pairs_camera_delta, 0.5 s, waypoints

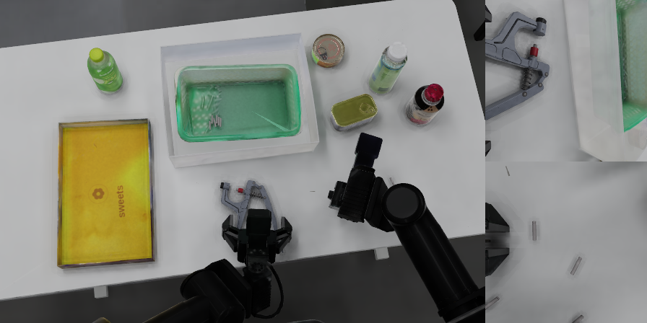R 228 96 1380, 3 18 98, 95 29 -8, 17. L 32 121 1367, 3 -56 83, 100 4 -1, 105. Camera 1368, 0 -27 -96

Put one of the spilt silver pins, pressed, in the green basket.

R: position x=+1 y=+2 z=+2 rotation rx=-0.1 ry=+0.1 rz=+0.0 grip=-1 | L: position x=+1 y=+0 z=+0 rotation rx=+0.0 ry=+0.1 rz=+0.1 grip=+1
